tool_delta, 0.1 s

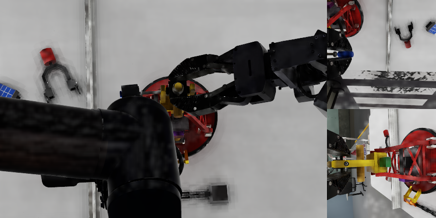R 26 826 249, -87 48 -5, 4 -3 -100, 30. L -55 827 238, -10 70 71, -3 -71 70, 11. Camera 1071, 0 97 25, 100 0 0

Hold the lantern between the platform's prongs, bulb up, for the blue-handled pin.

R500500500500500500470 L492500499500499500489
